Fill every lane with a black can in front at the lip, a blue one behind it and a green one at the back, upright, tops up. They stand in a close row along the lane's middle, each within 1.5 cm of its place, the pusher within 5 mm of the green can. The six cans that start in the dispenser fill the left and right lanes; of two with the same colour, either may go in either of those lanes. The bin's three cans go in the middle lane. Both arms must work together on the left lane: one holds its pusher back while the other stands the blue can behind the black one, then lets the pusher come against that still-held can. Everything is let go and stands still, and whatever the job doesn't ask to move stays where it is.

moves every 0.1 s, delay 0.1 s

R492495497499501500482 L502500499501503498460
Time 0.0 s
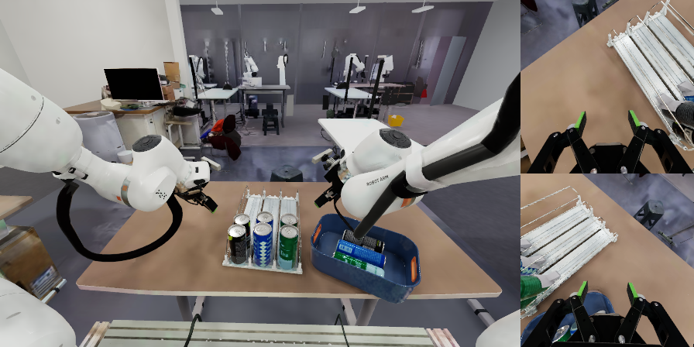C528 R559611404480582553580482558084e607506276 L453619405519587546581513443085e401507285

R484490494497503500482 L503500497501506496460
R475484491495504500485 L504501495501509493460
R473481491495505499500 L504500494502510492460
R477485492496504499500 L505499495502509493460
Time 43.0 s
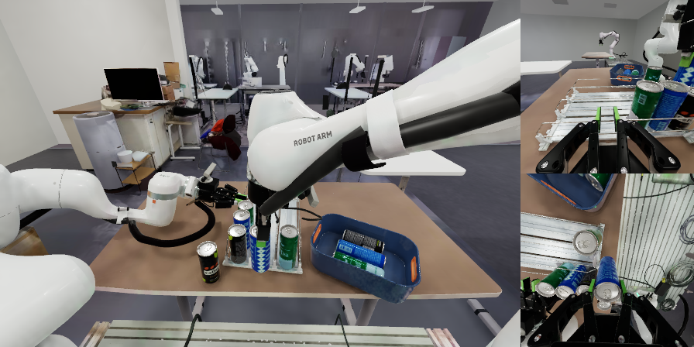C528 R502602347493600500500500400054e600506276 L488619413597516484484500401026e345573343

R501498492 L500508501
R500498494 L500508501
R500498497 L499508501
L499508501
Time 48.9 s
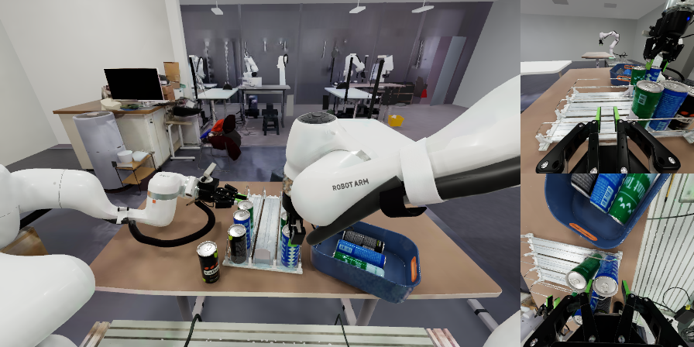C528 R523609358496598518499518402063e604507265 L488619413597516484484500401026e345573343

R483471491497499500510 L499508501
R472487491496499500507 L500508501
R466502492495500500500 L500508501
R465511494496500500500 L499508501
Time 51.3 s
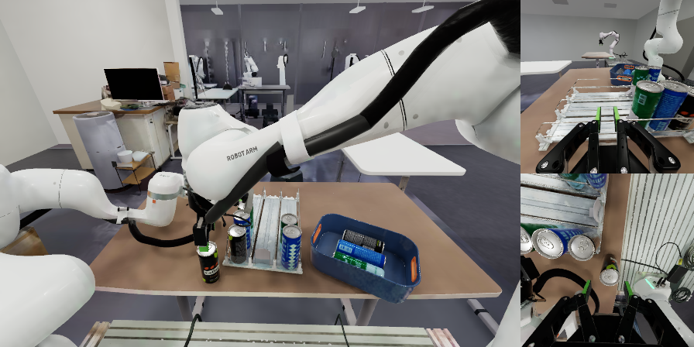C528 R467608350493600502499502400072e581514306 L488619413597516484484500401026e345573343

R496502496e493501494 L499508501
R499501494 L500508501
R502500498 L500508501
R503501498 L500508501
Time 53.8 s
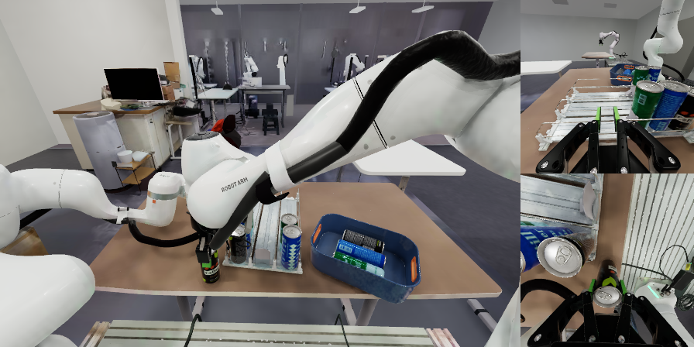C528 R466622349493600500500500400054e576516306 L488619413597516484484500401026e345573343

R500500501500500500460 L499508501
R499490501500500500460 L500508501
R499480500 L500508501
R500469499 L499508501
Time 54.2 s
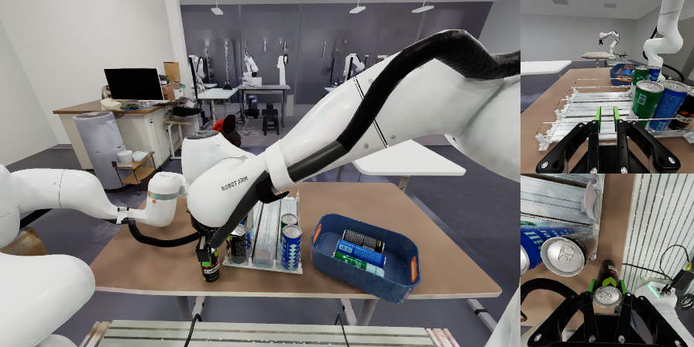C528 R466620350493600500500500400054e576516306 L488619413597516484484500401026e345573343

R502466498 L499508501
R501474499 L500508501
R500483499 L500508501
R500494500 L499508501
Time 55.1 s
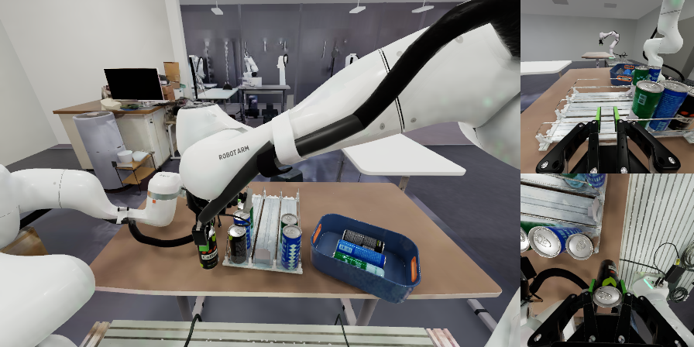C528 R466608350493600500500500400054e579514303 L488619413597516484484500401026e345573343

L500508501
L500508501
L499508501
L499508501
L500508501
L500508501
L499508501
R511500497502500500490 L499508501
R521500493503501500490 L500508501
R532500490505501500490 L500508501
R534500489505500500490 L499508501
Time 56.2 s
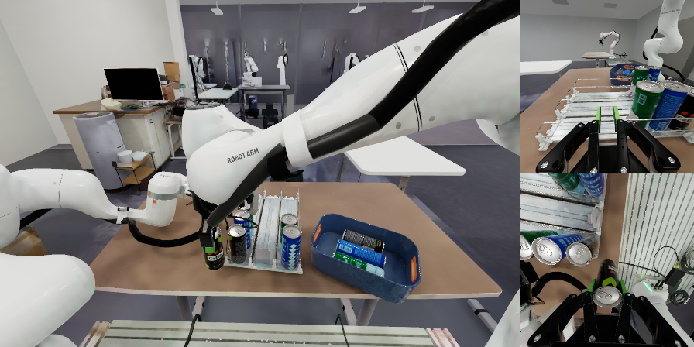C528 R472607348494600503500503400054e583512299 L488619413597516484484500401026e345573343

R531501491504500500490 L499508501
R531501492504500500490 L500508501
R532501492505500500490 L500508501
R534501491505500500490 L499508501
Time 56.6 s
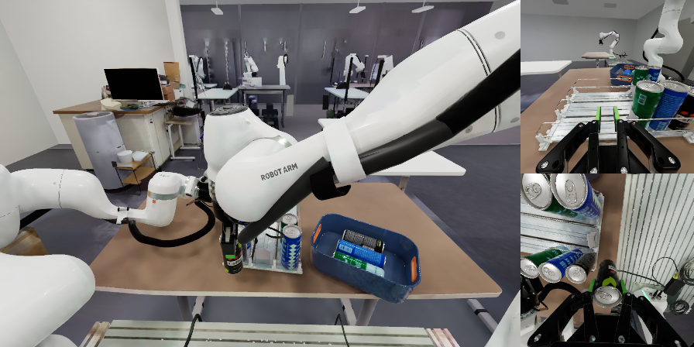C528 R485607344495599509500509400054e592507287 L488619413597516484484500401026e345573343

R534501490505500500490 L499508501
R534501491504500500490 L500508501
R532501492504500501490 L500508501
R532500492504500501490 L499508501
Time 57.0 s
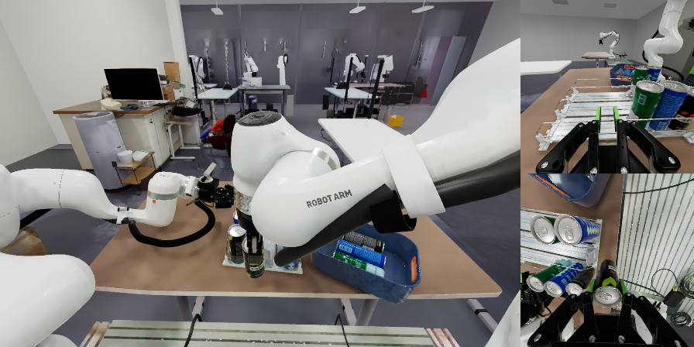C528 R498608340497599515500515401054e601506276 L488619413597516484484500401026e345573343

R533500493504500500490 L499508501
R526500494 L500508501
R526500495502500501490e517508469 L500508501
R530501495503500501490e519511465 L499508501
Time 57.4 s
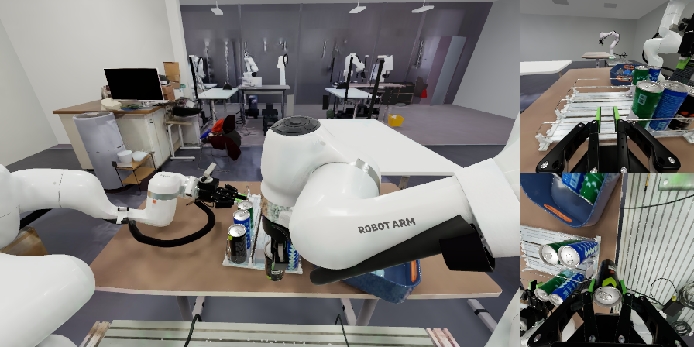C528 R512607337497598520500520402054e612508264 L488619413597516484484500401026e345573343

R524501498 L499508501
R511500503 L500508501
R502501512 L500508501
R503501519 L499508501
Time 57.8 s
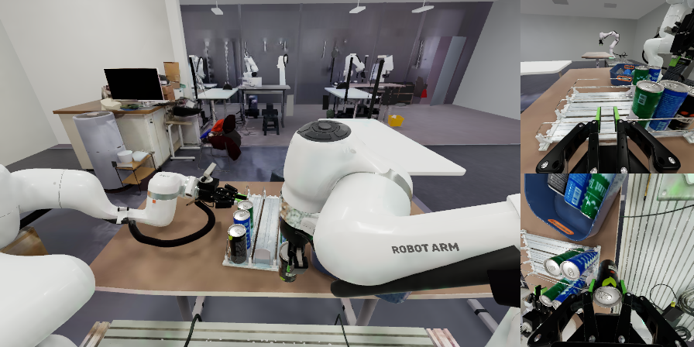C528 R520608337497597523499522403054e617510255 L488619413597516484484500401026e345573343

R502500519 L499508501
R501500520 L500508501
R502501524 L500508501
R503500529e487496510 L499508501
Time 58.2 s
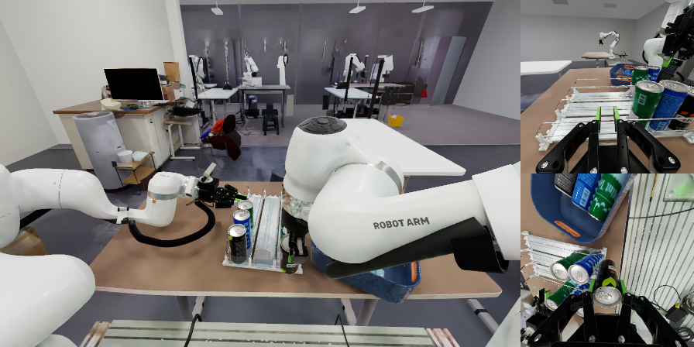C528 R522608344497598521499521402054e614509259 L488619413597516484484500401026e345573343

R503499530e486497510 L499508501
R503499529 L500508501
R503499528 L500508501
R502499520 L499508501
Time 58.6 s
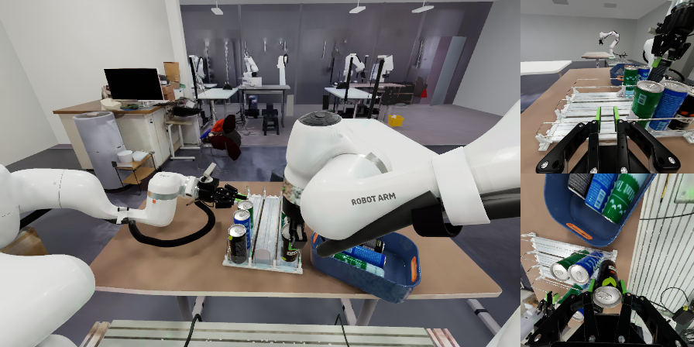C528 R523608353496598521499521402054e610508262 L488619413597516484484500401026e345573343

R501506512 L499508501
R499512507 L500508501
R500512506 L500508501
R500509505 L499508501
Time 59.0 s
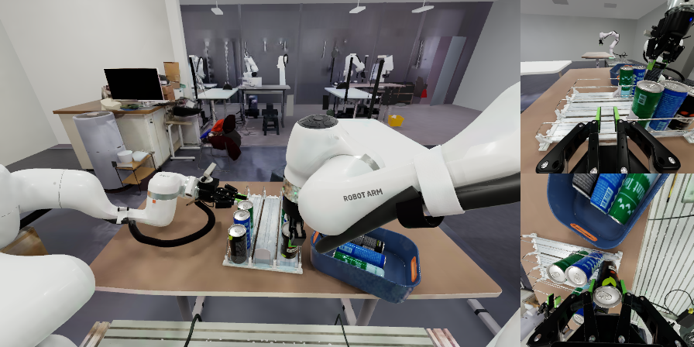C528 R523611358496598521500521402054e608507266 L488619413597516484484500401026e345573343

R500507503 L499508501
R500509502 L500508501
R499509502 L499508501
R499506502 L499508501
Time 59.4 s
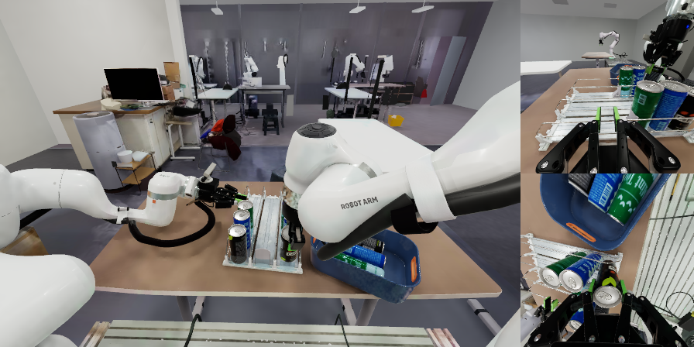C528 R523615358496598522500522402054e606507268 L488619413597516484484500401026e345573343

R499505500499500500490 L500508501
R499507499497500500490 L499508501
R499506499496500501490 L499508501
R499502500497500501490 L500508501
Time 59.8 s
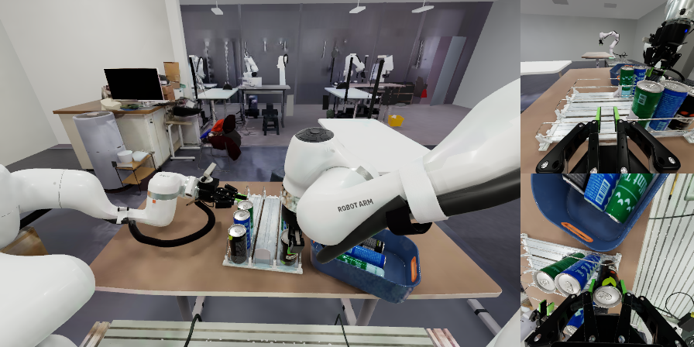C528 R523618357497598519500519402054e605507269 L488619413597516484484500401026e345573343

R499499500497500501490 L500508501
L499508501
L499508501
L499508501
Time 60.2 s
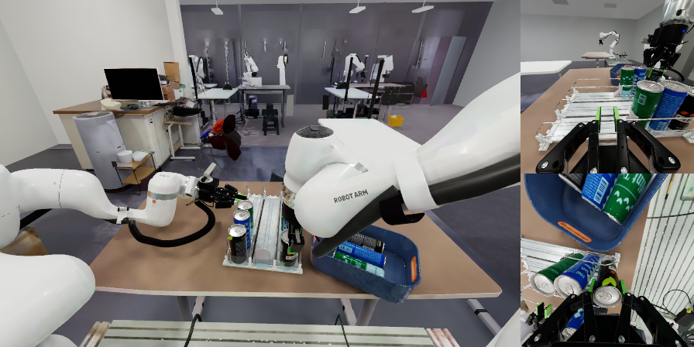C528 R523618357496599516499516401054e605506271 L488619413597516484484500401026e345573343

L500508501
L499508501
L499508501
L500508501
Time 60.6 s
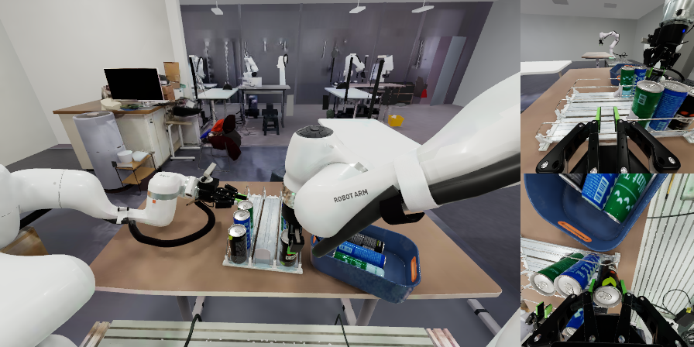C528 R523618357496599516499516401054e605506271 L488619413597516484484500401026e345573343

L499508501
L499508501
L500508501
L499508501
L499508501
L500508501
R500501500500500500514 L499497501
R500501500500500500509 L499485501
R500490499500500500509 L499468501501500507475
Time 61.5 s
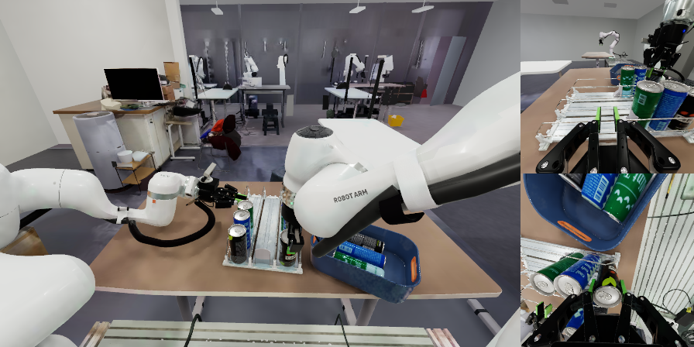C528 R523618357495599516499516401056e605506271 L488618413597517484484500401026e346571342

R501478500 L500456499502500513475
R503460499 L501458496503500518478
R504453497 L502462493503500519486
R518471497499503502494 L501478486502500517495
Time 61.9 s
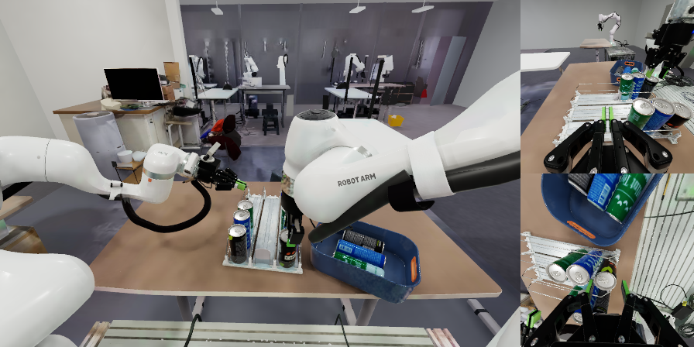C528 R522607357495599516499516401062e608507267 L488601413592536486484500401003e350551337

R532494498499506505494 L502487480502500515500
R536507500500505506495 L503494479501500512500
R532506499500505506500 L505497478502499511500
R532506497499506506500 L506499475502499512500
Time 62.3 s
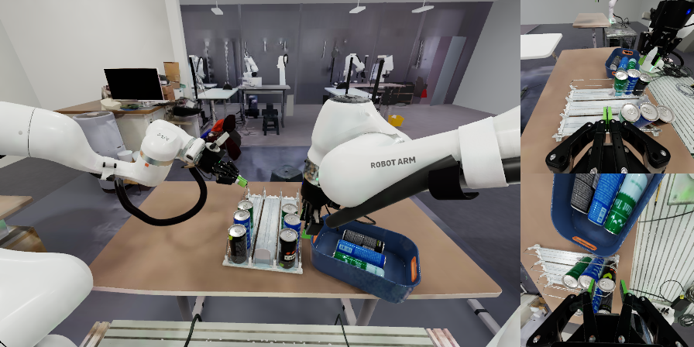C528 R533603357490598516490515402056e616510258 L489596405583555486484500401001e358534327

R536510499499507506500 L507501470502499513500
R523506500500504504500 L503500483502500508500e509486486
R521505499500503504500 L503499484502500507500e508489487
R527506500500506505500 L504501479501500509500
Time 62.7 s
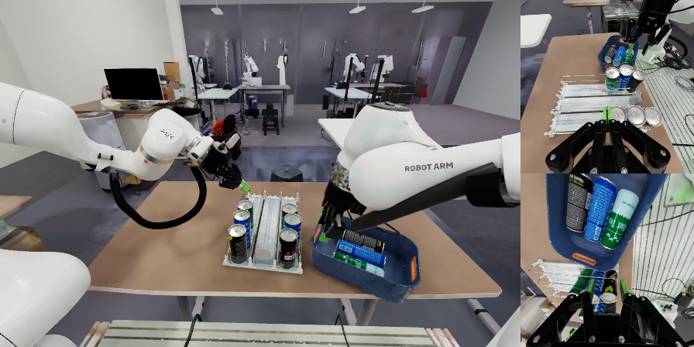C528 R544605356484597515481512403056e622513250 L492596396574567488484500401001e365524319

R539510500500507507500e510516471 L508500469502500513500
R523506498501503504500 L506500482502499509500
R521505500500503504500 L503499484501499508500
R526507501499506505500 L501501479501500510500
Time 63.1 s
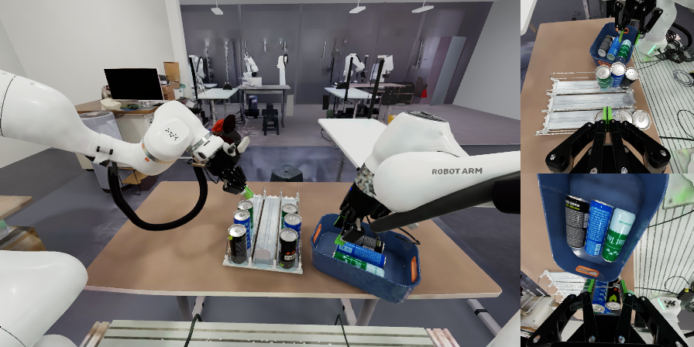C528 R555608356478596517474511404056e625517243 L494596387564576490484500401001e370519313

R538510500500507506500 L507500469502500513500
R523506498501504504500 L506500482502499508500
R521505499500504504500 L503501484501500507500
R528507501499506505500 L502502480501500510500
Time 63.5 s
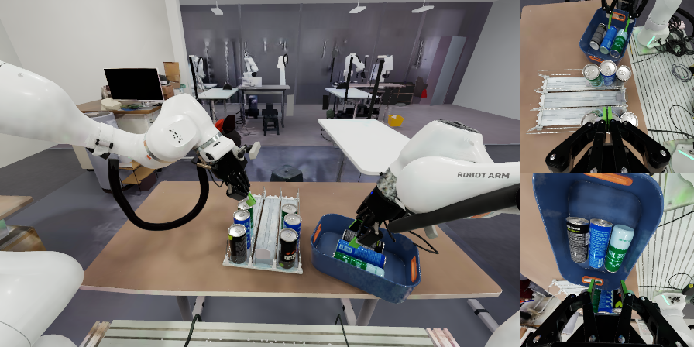C528 R566611356472594518464507407056e627523236 L496597377552585492485500401001e374515306

R538510500500507506500 L508501470502500514500
R523505497501503503500 L507500483502499508500
R521505498500503503500e491509486 L503503483502500509500
R527506500499506505500e462502487 L502507475502500513500
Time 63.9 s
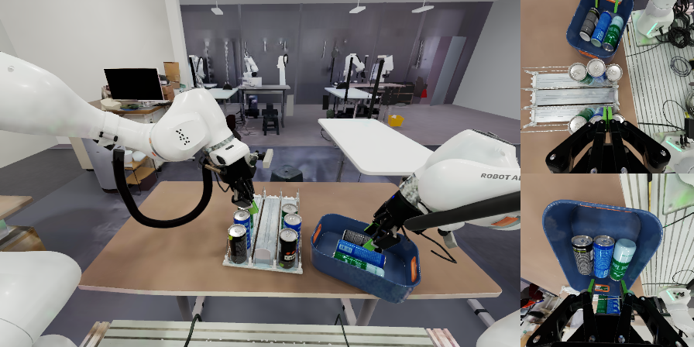C528 R577613356467592520457504410056e624526230 L497597368539592494485500401001e379512302

R529508500500505505500 L508507472502500513500
R521505499501503502500e436502490 L510510477502500512500
R510503498500502501500e461502498 L503513481501500512500
R507501499e481502500 L505511478502500512500
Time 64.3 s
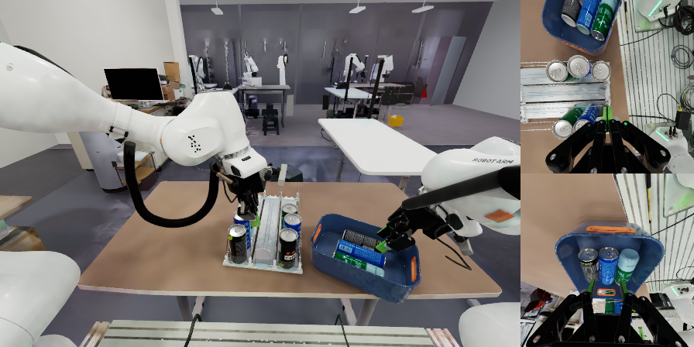C528 R586616357463590522450501413056e606527227 L499602358521598496484499401001e385510299

R505501499 L507509482502500509500
R502501499 L504509488501500507500
L503508491501500506500
L504507492501500505500
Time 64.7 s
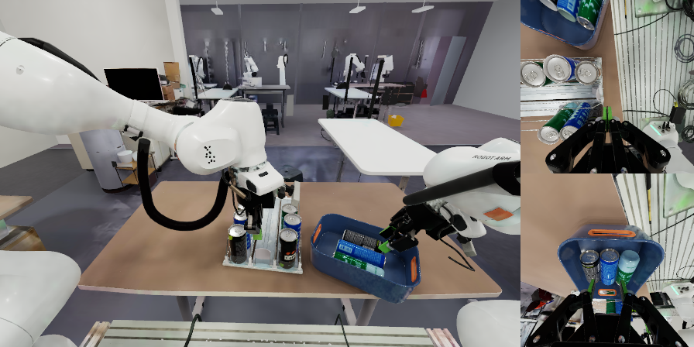C528 R588616357463590522450500413056e602527227 L500605352510600498485500401001e391509298

L504505492500500504500
Re490501500 L502504494500500503500
Re489501500 L502504495500500503500
R502500500 L503505494501500503500
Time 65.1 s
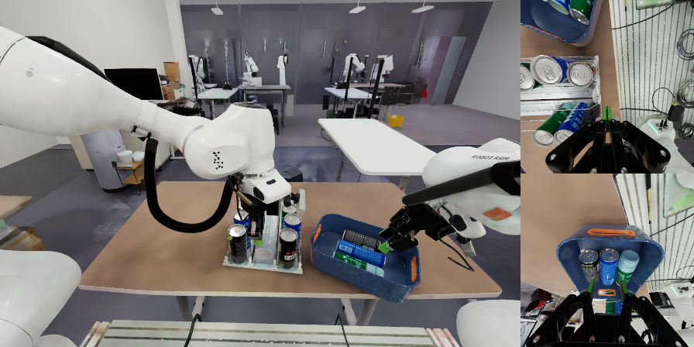C528 R588616356463590522450500413056e601527227 L501608349503600499485500401001e395508298

L504505493501500503500
L503503495
L502501498
hold
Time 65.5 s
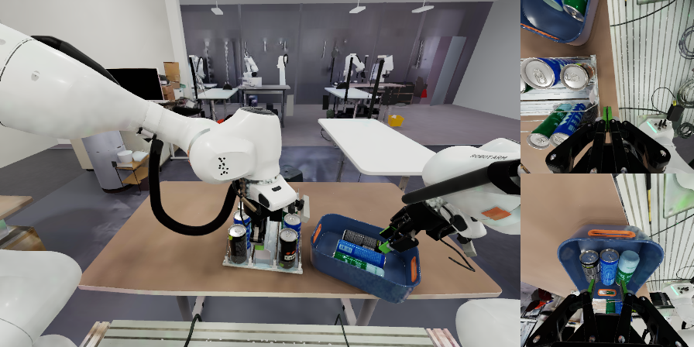C528 R588616356463590522450500413056e599527227 L501610347500600500485500401001e397508298

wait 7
L501511500
L502523502
L504534504
L505536505500499500500
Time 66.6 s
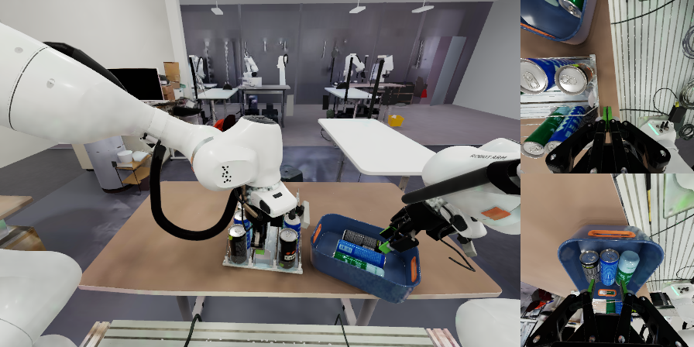C528 R588616356463590522450500413056e599527227 L502616347499600500485500401001e401508298

L504521503
Re492501501 L503514506
Re490501501 L502511511
L502511519
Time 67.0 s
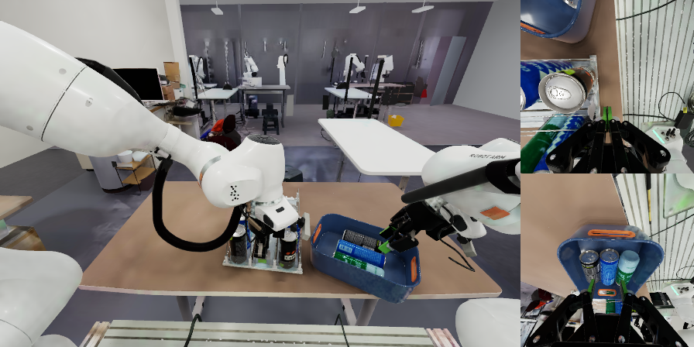C528 R588616356463590522450500413056e598527227 L503624349499600500486500401001e407508298

L505506522
L505500524
L503502525
L504503532
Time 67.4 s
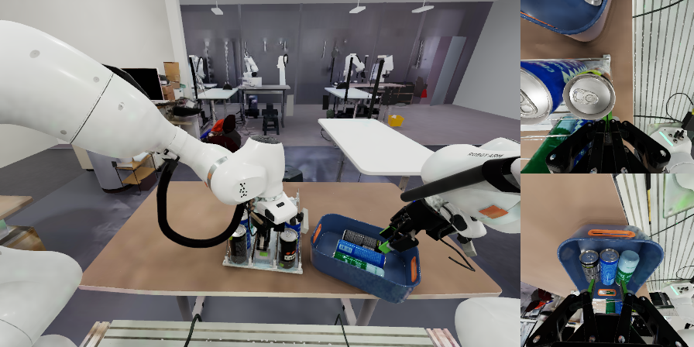C528 R588616356463590522450500413056e597527227 L504627358499600500486500401001e416509299

Re491502500 L506503536
Re490502500 L504501526
R501508498500501501500 L504500525
R501515497 L505499530
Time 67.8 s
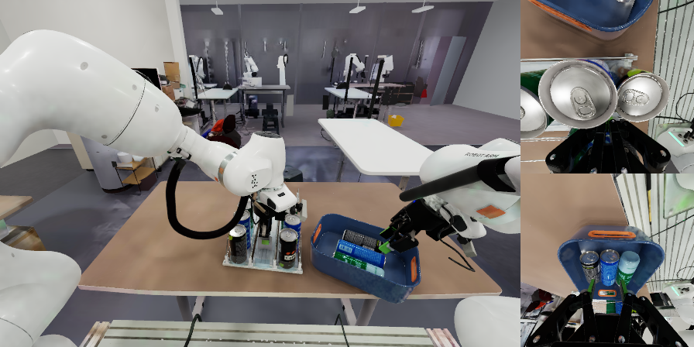C528 R588617356463590522450500413056e591528229 L506628370499600500486500401001e425511300

R503518497500502500500 L505500534
R504518499e398539528 L505500533
R499518500e406552533 L505500533
R499519500 L505499532e516510514
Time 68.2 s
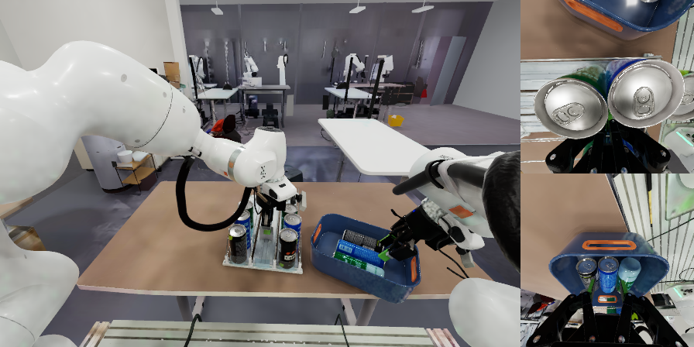C528 R589624355462590522448499414056e563537236 L508628382499600500486500401001e433515302

R500515501 L505499532e516511516
R497512501 L505499533
R498510501e464552523 L505500532
R502510500e465556527 L506501532
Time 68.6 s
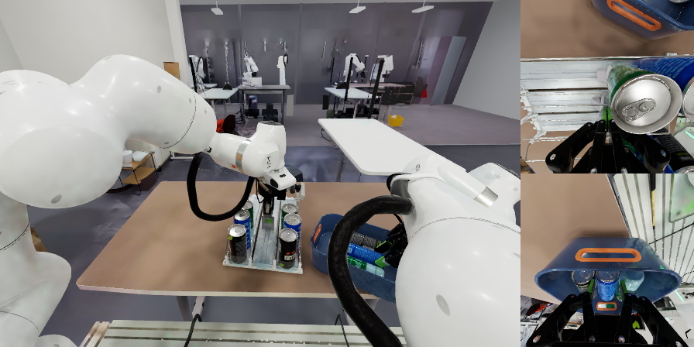C528 R588629355462590522449499414056e543553246 L509628394499600500486500401001e440519307

R502511500 L506500533
R499510501e489523514 L505499531
R498505501502500500460e499504501 L505499523499500492500
R500502500502500500460e502497497 L505499518498500486500
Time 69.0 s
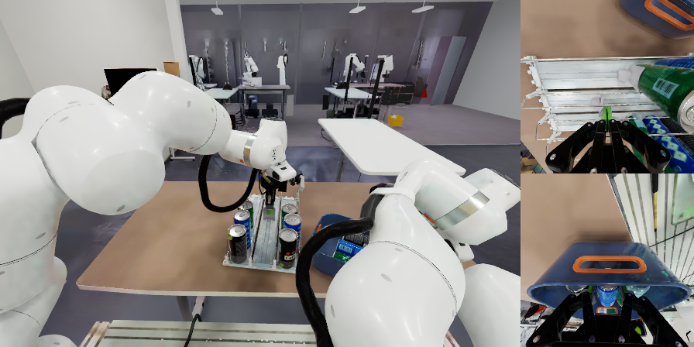C528 R588633356463590521449499414055e532572256 L512628407501600499486499401001e446525313

R500501499502501500460e503492497 L503499516498500481500
R500501499502501500460e503491496 L503499513498500481500
R500501499502500500460e503490496 L504499510498500481500
R500501499502500500460e504490496 L504499511498500481500
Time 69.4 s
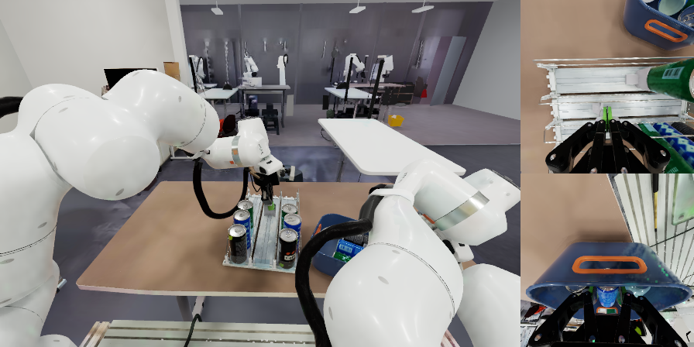C528 R588633356462590521449499414052e532573256 L513628413526597495485499401001e442524318

R500492499e504494493 L504499512498500481500
R500483499e507487487 L504498512498499481500
R500471499e510480485 L504498511499499482500
R498469499 L503499510499500485500
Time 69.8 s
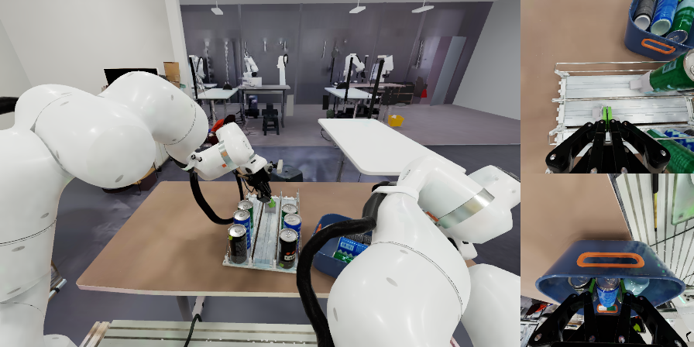C528 R589629355463590523449500414052e532571255 L515627417551586492485499401001e438524322

R499474500 L502499507499500489500
R500480501e506485496 L502499506499500492500
R501483500e508484494 L502499505499499494500
R499483500 L502499505499499495500
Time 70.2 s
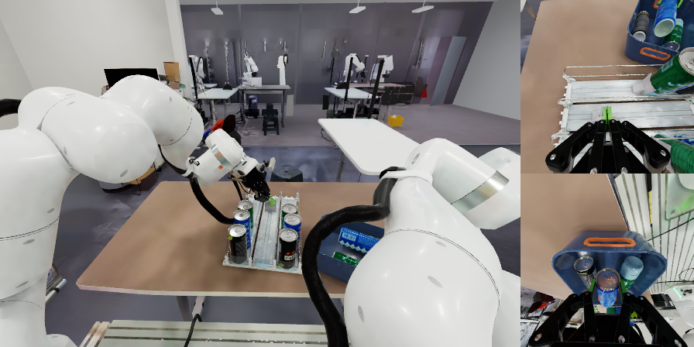C528 R589620355463590523449500414052e534566253 L515627419563577490485499401001e436525325

R499486500 L501499504500500496500
R500489500 L501499504500500496500
R500492500e505491495 L501499503500499497500
R501492500e506490494 L500499503
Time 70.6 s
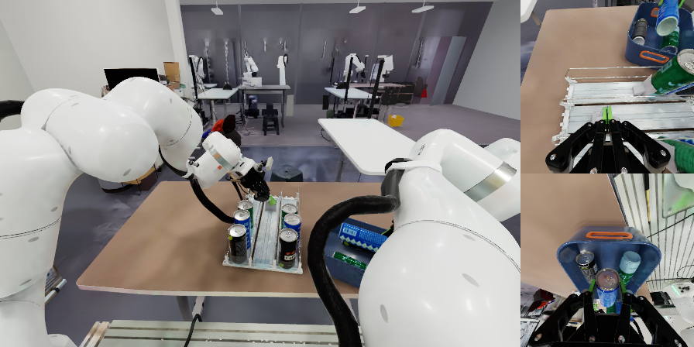C528 R588616355463590523449500414052e536563251 L516627420567573489485499401001e436525327

R500491500 L500500503500500498500
R499489500 L500500503e494500505
R500491500 L500500503500499498500
R500495500 L499500503
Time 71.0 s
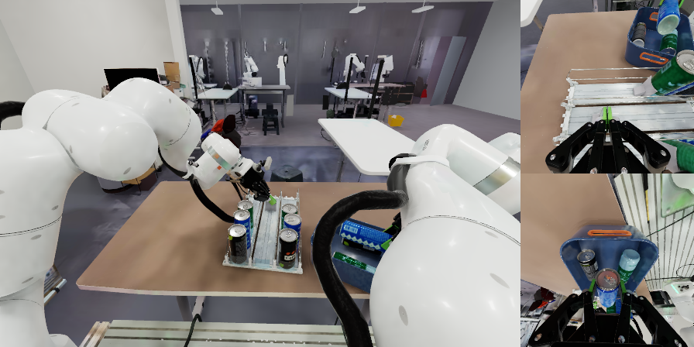C528 R588613355463590523449500414052e537561250 L516627421569571489485499401001e435526328

R500497500e503495497
R500497500e503495497
R500497500
R500497501
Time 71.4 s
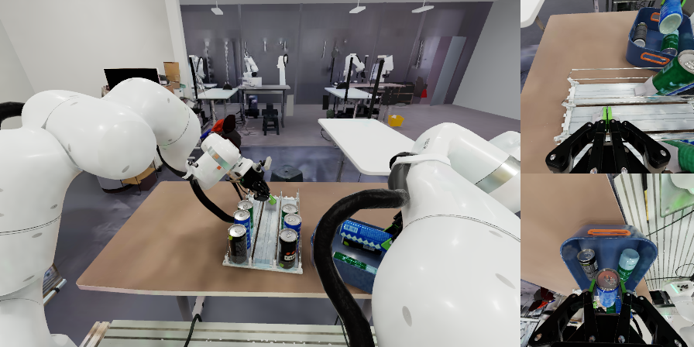C528 R588612355463590523449500414052e538560250 L516627421569571489485500401001e434526328

hold
hold
hold
hold
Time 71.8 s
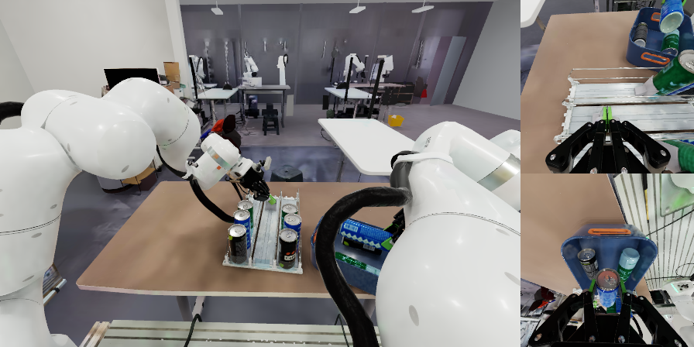C528 R588612356463590523449500414052e538560249 L516627421569571490486500401001e434525328

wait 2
R496496501501498497490
R492492502502495494490
R486486503504492490490
R483484503505491489490e510515473
R481482504506490487490e514511470
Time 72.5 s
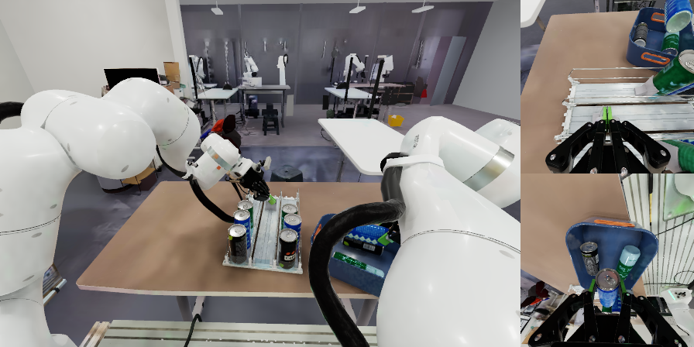C528 R585608356468592523456507411052e539563246 L516627421570571490486500401001e434525328

R480482505506489487490
R481481505506489487490
R484482505506489487490e511505483
R484483506506489487490e515498482
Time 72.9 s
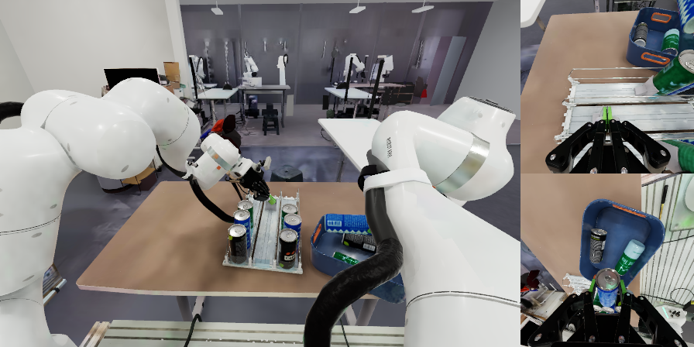C528 R576599359483594528477524406052e545568234 L516627421570571490486500401001e434525328

R480482505506489488490
R480482504506489488490
R483482506506489486490e511497489
R484482507506489486490e514491489
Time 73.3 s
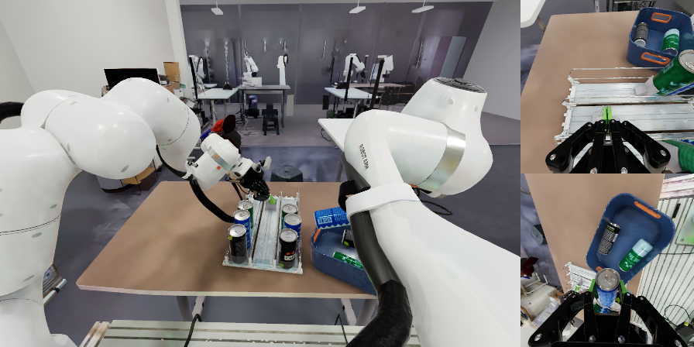C528 R568591361495593535499535406052e550568227 L516627421570571490486500401001e434525328

R480482505505489488490
R481482504505489488490
R484482507506489486490e507496495
R482483509507489486490e509494495
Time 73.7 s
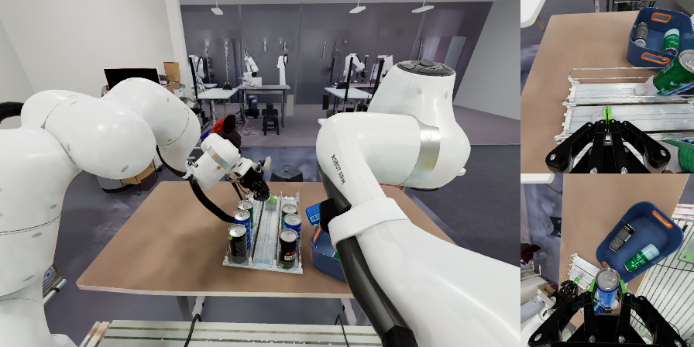C528 R561584362504591542519541411052e555566223 L516627421570571490486500401001e434525328

R480484505506489487490
R480486505505489487490
R480487508506489487490e504497498
R479490509506489487490e506495497
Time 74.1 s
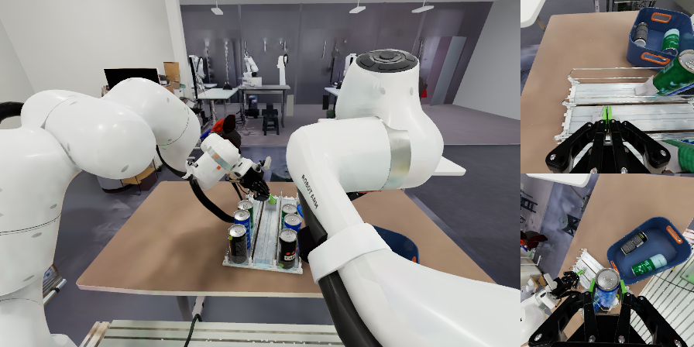C528 R551575366514583553545543422052e559564220 L516627421570571490486500401001e434525328

R478492507506489487490
R476494506506489487490
R477495509507489486490
R477498509506489486490e502499499
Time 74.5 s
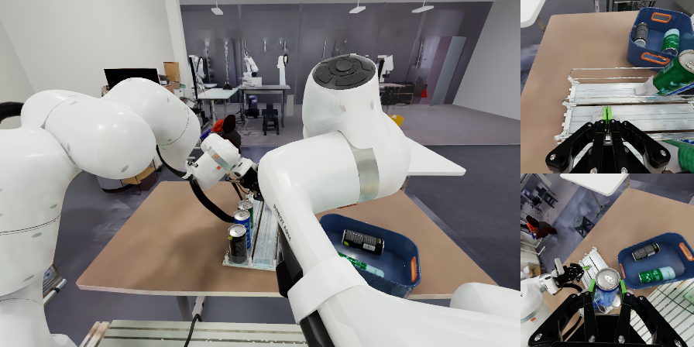C528 R541571369518575564566539436052e561564219 L516627421570571490486500401001e434525328

R476499509506489487490e504495499
R474501508506489488490
R475501508506489487490
R475502509507489486490
